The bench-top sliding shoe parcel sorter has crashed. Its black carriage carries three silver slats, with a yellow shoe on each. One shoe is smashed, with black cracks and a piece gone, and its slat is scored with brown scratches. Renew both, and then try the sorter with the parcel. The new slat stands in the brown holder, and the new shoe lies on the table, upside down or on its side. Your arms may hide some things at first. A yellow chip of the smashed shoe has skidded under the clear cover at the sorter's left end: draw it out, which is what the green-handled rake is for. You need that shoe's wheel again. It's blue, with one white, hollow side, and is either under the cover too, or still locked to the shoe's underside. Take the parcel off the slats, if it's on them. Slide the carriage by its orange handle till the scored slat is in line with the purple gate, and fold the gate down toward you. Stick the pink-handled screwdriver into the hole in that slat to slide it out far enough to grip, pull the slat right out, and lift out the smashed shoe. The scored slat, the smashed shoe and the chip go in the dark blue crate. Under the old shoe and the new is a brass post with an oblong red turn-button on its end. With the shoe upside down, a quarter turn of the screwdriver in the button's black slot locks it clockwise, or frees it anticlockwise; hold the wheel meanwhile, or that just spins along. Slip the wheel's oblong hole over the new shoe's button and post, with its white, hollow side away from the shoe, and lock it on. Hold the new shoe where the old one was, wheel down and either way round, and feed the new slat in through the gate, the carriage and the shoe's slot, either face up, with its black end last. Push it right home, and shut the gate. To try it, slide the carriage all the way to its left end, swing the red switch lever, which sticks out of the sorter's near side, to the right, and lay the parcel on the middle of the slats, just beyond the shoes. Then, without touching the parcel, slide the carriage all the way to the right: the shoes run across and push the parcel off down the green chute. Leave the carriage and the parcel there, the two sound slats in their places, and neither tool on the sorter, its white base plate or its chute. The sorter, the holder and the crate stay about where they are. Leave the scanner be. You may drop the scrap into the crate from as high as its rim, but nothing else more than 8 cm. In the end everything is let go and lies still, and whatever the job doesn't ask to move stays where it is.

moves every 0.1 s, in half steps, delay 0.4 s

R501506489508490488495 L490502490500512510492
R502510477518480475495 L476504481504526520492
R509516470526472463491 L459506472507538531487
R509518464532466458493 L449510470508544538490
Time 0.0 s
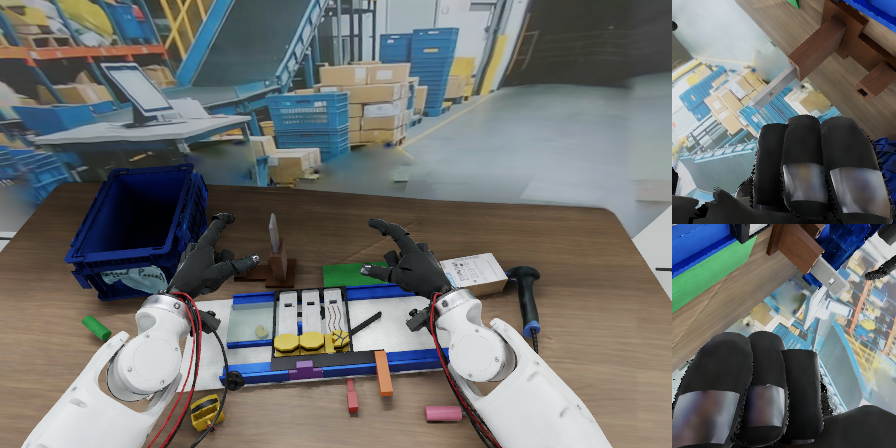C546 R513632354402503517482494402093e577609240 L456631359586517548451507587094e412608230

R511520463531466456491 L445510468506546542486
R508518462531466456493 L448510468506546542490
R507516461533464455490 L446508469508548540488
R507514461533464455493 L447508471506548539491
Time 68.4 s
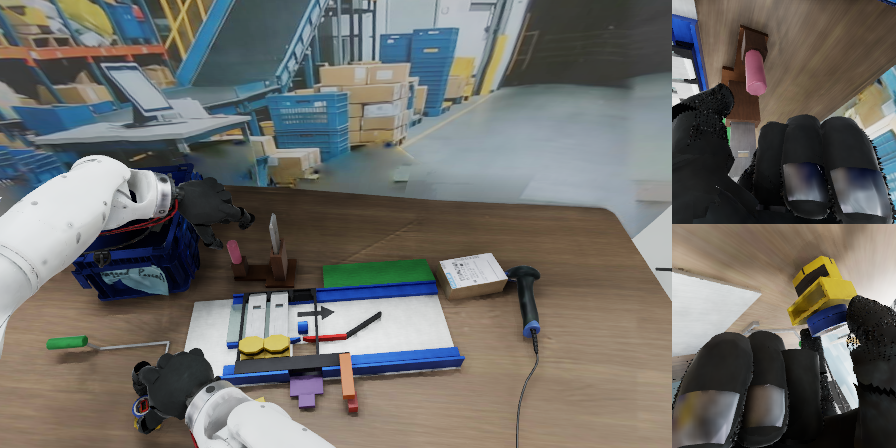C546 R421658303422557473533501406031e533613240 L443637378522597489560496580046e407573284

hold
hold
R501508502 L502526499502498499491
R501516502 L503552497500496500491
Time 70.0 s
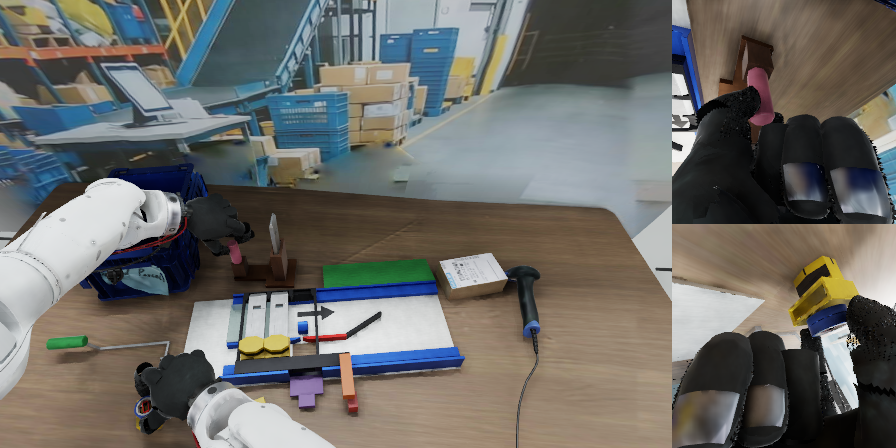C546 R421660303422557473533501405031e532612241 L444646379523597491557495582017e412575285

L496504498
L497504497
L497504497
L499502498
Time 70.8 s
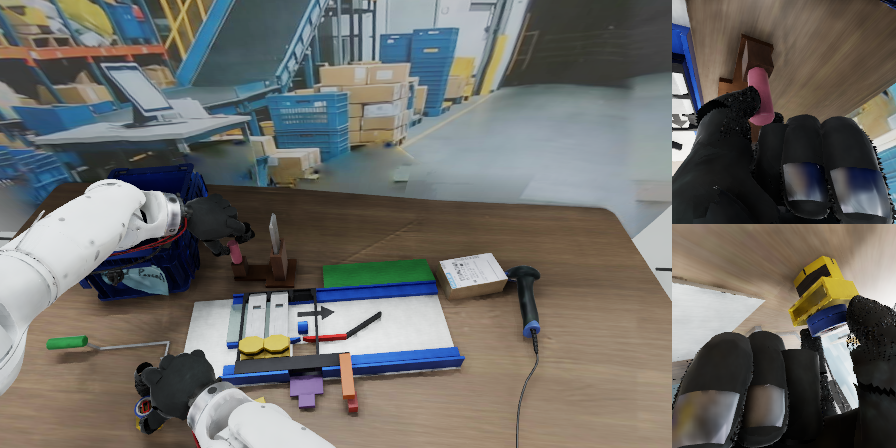C546 R421660304422557473533501405031e532612241 L444646379523597491557494582017e411575285

L499460498
L500440503
L505432506
L505426506
L507424505
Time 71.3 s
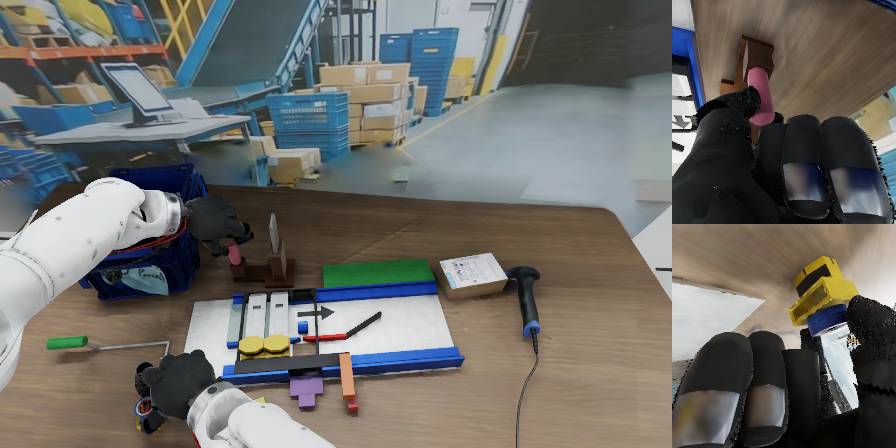C546 R421660304422557473533501405031e532612241 L443643378521597489557496582017e408573284

L499430483503504497490
L494438461503506497490e437468464
L479460424503508497490e417468437
L466476396503510500490
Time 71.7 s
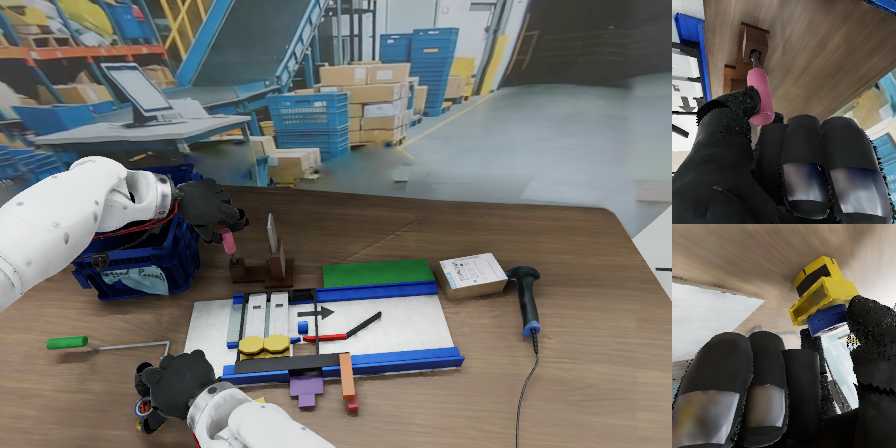C546 R421660304422557473533501405031e532612241 L443631377521597489558496582017e399570279

L462484378500510500490
L466484375499510498490
L468482376500510497490
L466484377500510497490
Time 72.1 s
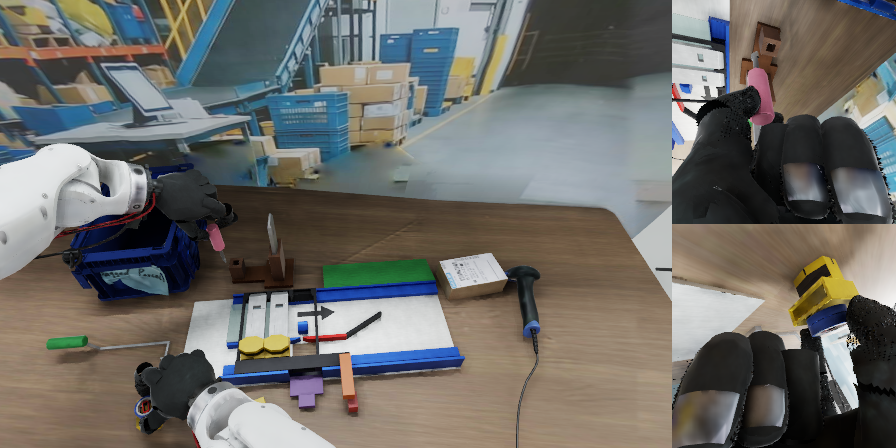C546 R421660304422557473533501405031e532612241 L437624361521597490562495578017e386564267

L470486392500508497490
L475488407500506497490
L485492435
L491494458499502498490
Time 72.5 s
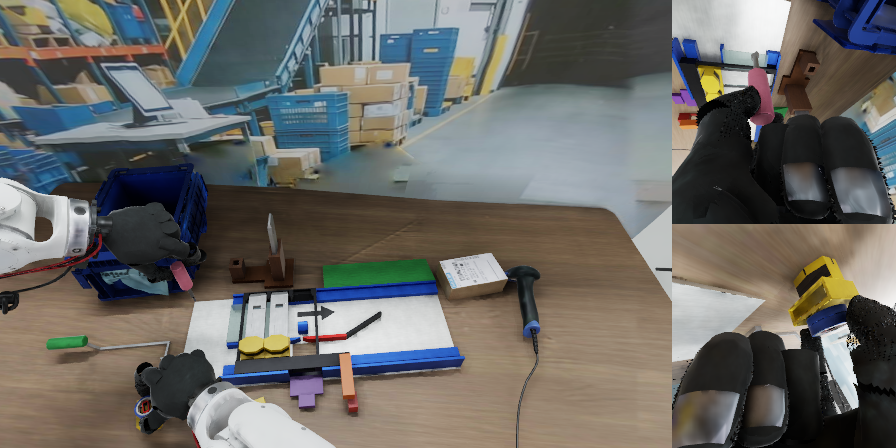C546 R421660304422557473533501405031e532612241 L431622339520597489567495574017e375558251

L502494480
L505494493
L507496499
L507496499
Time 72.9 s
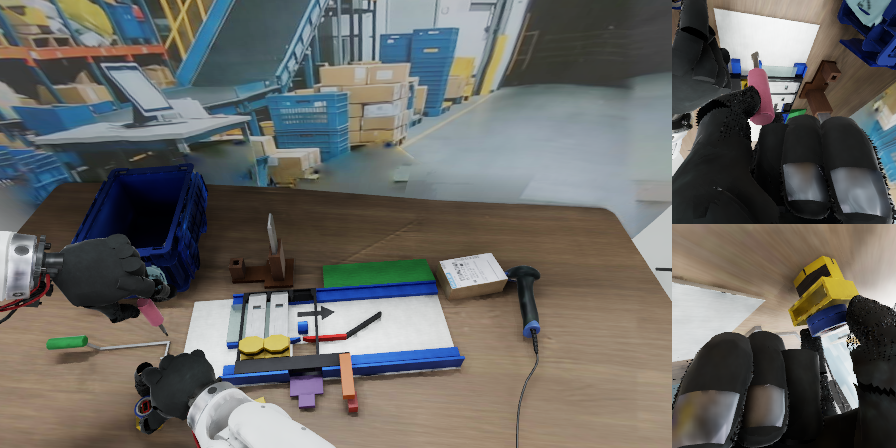C546 R421660304422557473533501405031e532612241 L426621325520597488569495572017e370550239

L507496499
L506496501
L504494502
L503496500
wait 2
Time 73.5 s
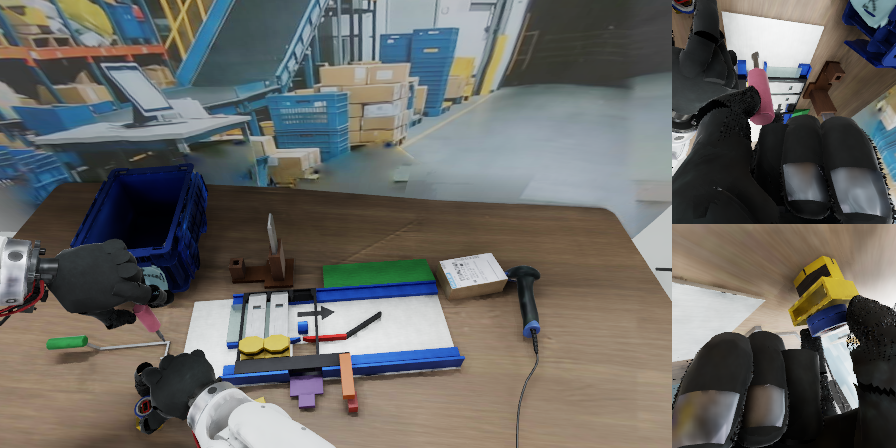C546 R421660304422557473533501405031e532612241 L426621324520597488569495572017e370549238

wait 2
Le500514497
Le502530493
L500506497e505548488
L501508494e509564480
L496510493e514580476
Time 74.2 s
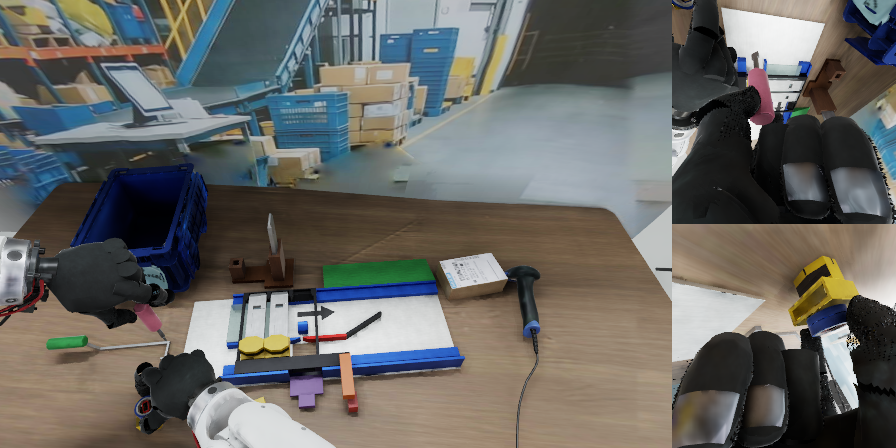C546 R421660304422557473533501405031e532612241 L426619325521597489569494572017e370550238

L492514491e520592471
L488514489e517572473
L484512490
L484512490
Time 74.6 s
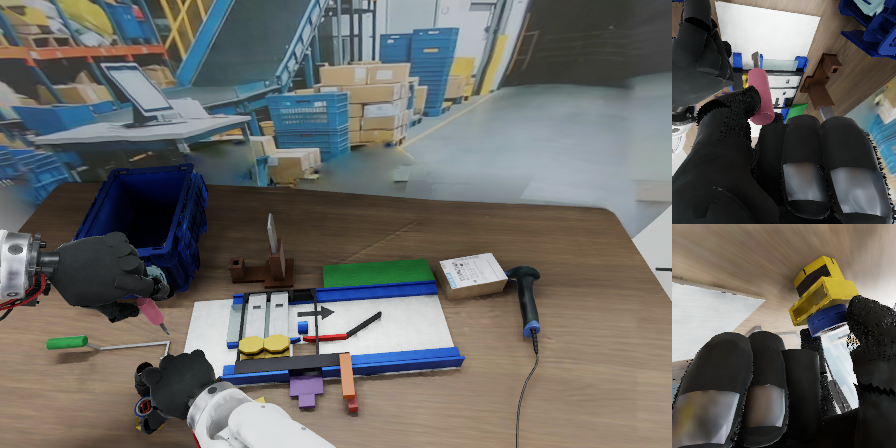C546 R421660304422557473533501405031e532612241 L428618326521597489570493571017e371558236

L484514490
L485514489
L485512489
L485512489
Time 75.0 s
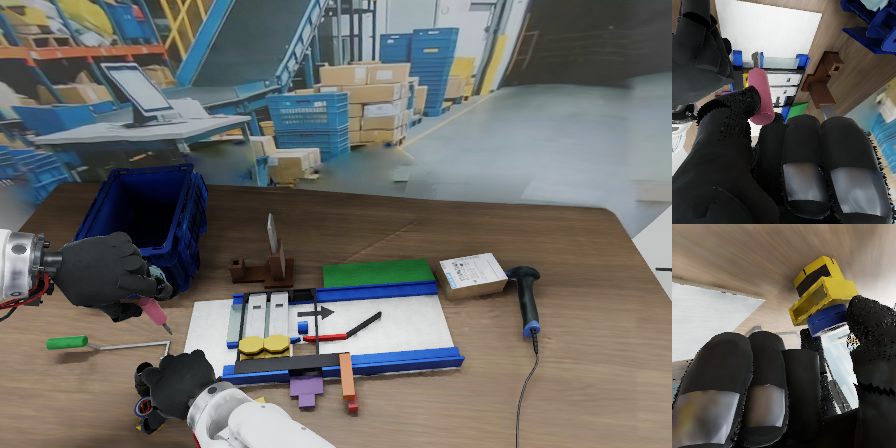C546 R421660304422557473533501405031e532612241 L428618326522597489570492571017e373565235

L491510492
L493506495
L495504497
L496502498
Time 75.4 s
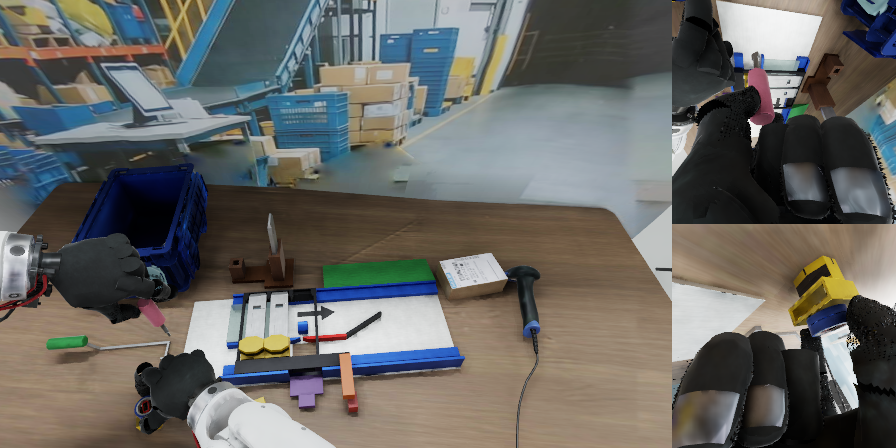C546 R421660304422557473533501405031e532612241 L427619325521597488570493571017e373565234

hold
hold
hold
L474496485500504500490
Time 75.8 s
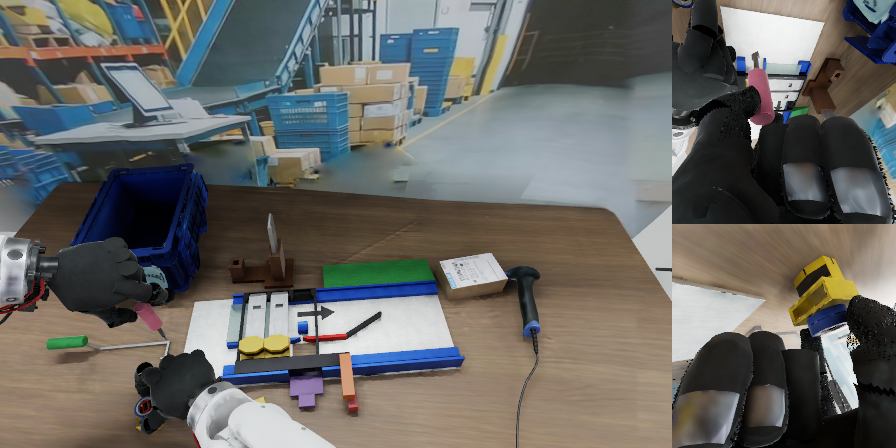C546 R421660304422557473533501405031e532612241 L427620324521597488569494572017e373565233

L448494468500506500490
L435500455498506501490e478396482
L441506445497508503490e491454464
L469526427495508504490
L499530423499502498490
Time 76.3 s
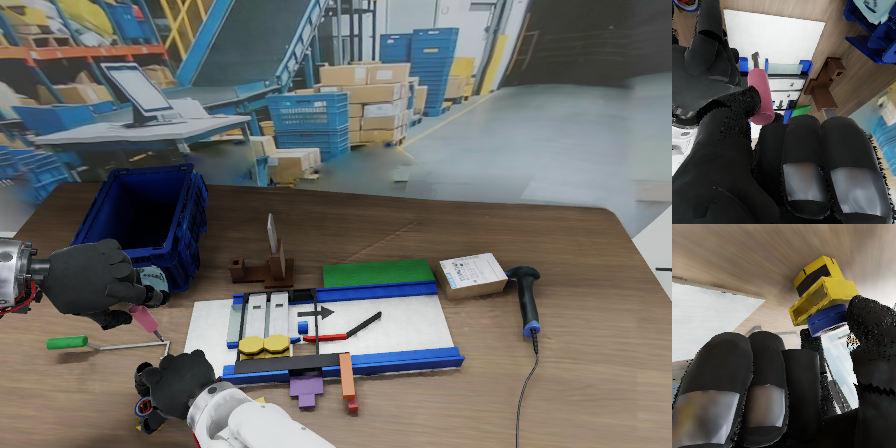C546 R421660304422557473533501405031e532612241 L422619322522597489571493570017e372563230

L517530442e509518448
L520532458500502497490e501490476
L518540475
L517542489
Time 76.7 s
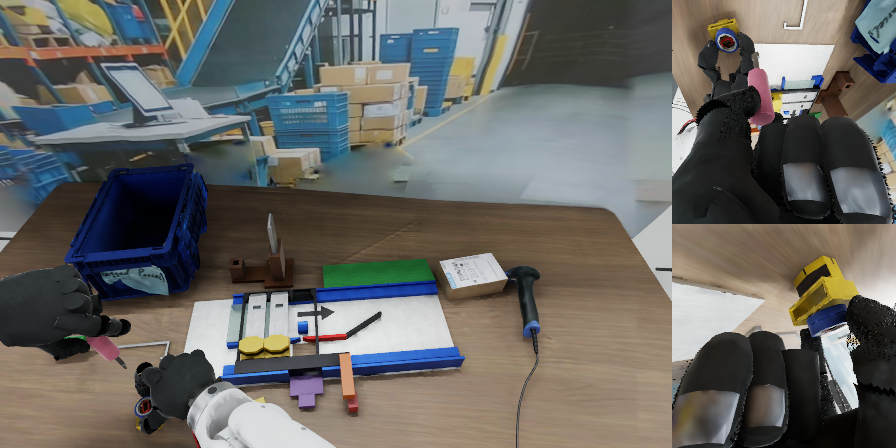C546 R421660304422557473533501405031e532612241 L415622309519597486575495566017e371559223

L513536494
L510530497e490464532
L506516501e490466526
L501510494
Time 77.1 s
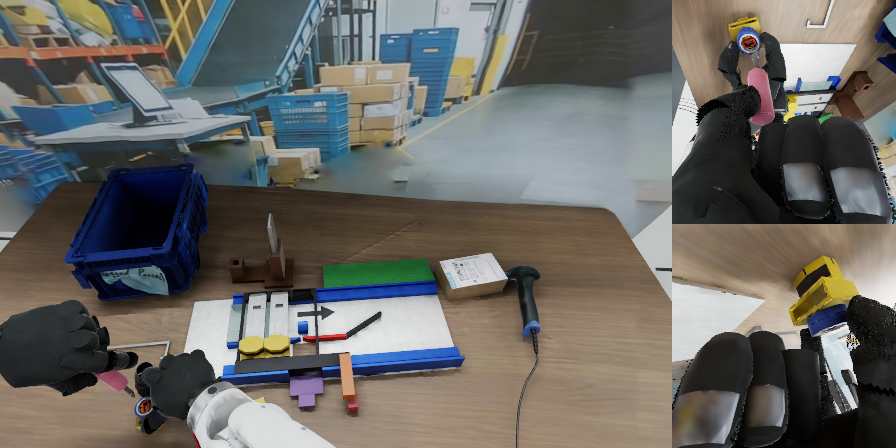C546 R421660304422557473533501405031e532612241 L419629303520597487575493566017e372559218

hold
hold
hold
L504506499498504504490
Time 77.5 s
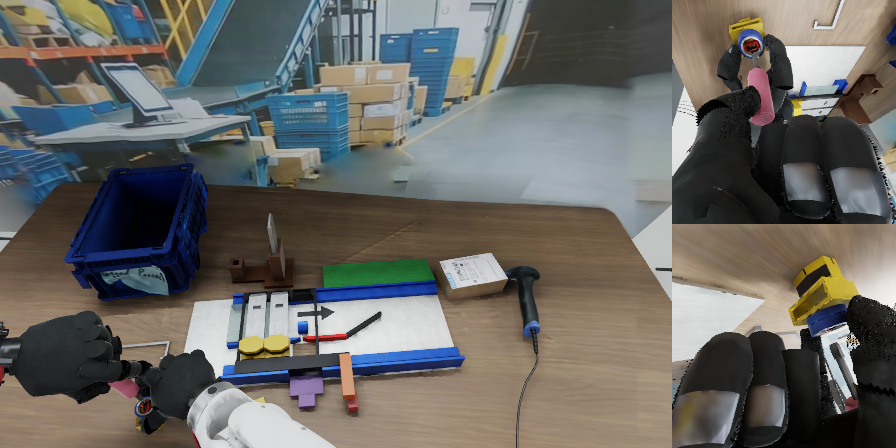C546 R421660304422557473533501405031e532612241 L420633303520597486575494566017e370555222

L506514498495506507490
L503510500497504505490
L500504500
hold
hold
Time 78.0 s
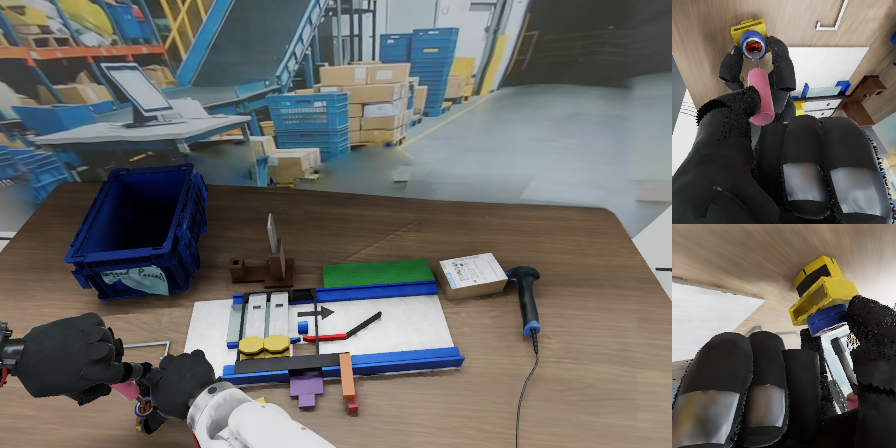C546 R421660304422557473533501405031e532612241 L421635303518597484577497564017e370553224

hold
L500500503
L499500506
L498504504
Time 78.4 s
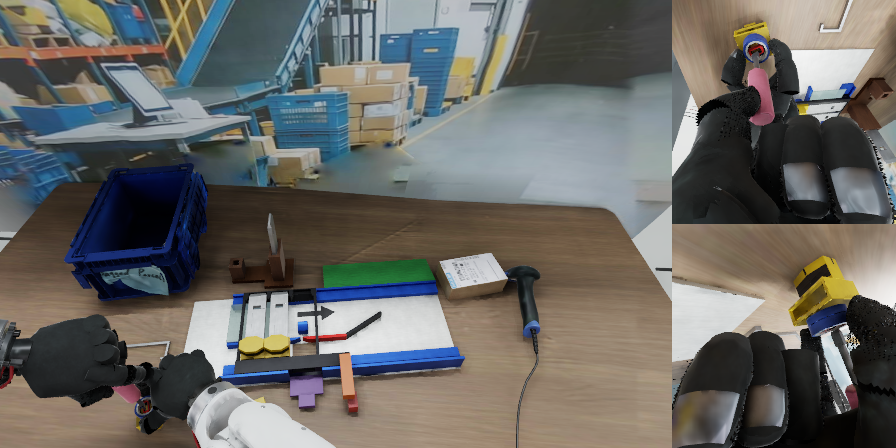C546 R421660304422557473533501405030e532612241 L421635303517597484577497564017e370551226

L500508503
L500510500
L499508498
L499506498
hold
